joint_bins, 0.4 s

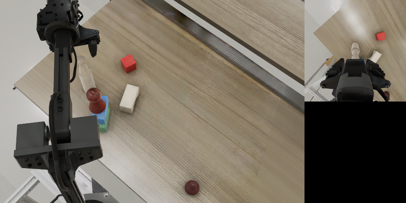R joints 48 8 -1 -2 82 -6, 230 242 176, 1 1 -100, 79 -61 0, 50. Camera 7 -146 833, 32 27 -91, 65 -76 0

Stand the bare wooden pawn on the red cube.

127 132 141 126 112 130 255
